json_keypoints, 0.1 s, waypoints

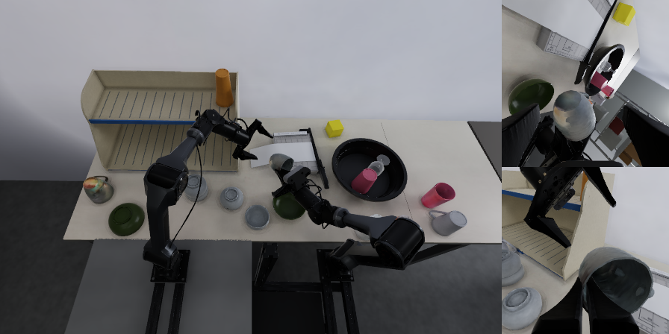R 289 -91 209, 79 56 -26, 59 -81 5, 3. L 377 -27 244, 0 -80 -60, 46 -53 71, 95. Camera -181 33 1017, 52 -2 -86, -1 -100 2
{"right": {"points": [194.4, -157.7, 240.0, 282.2, -81.6, 207.9, 295.9, -100.5, 209.1]}, "left": {"points": [376.8, 68.9, 315.7, 403.8, -57.8, 285.2, 350.5, 3.1, 203.1]}}

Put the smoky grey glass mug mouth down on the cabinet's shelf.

{"right": {"points": [194.4, -158.1, 239.9, 283.3, -83.3, 208.3, 295.0, -99.5, 209.4]}, "left": {"points": [370.3, 59.8, 293.1, 392.2, -68.6, 265.7, 328.2, -11.7, 189.1]}}
